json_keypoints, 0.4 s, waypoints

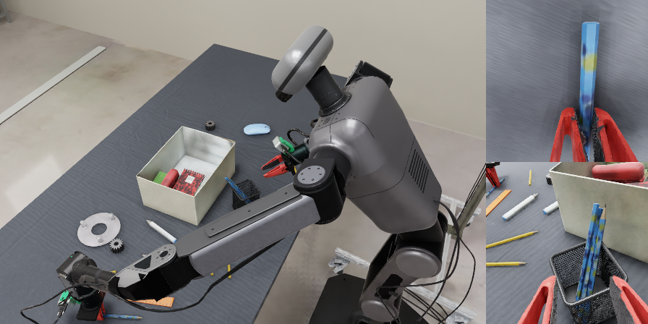R 223 -36 171, 73 57 -38, 56 -81 -14, 35. L 481 532 14, -1 -2 -100, 34 -94 1, 6. Camera -111 867 1127, 31 -66 -69, -91 -42 0
{"right": {"points": [135.4, -104.5, 217.2, 207.2, -13.7, 175.1, 238.0, -58.2, 167.3]}, "left": {"points": [482.5, 533.9, 133.9, 485.5, 519.8, 14.0, 476.6, 544.5, 13.8]}}

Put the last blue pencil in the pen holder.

{"right": {"points": [165.4, -151.5, 207.7, 190.7, -72.8, 116.1, 224.8, -117.5, 105.0]}, "left": {"points": [462.8, 475.3, 203.2, 467.7, 465.1, 83.3, 461.0, 483.9, 83.1]}}
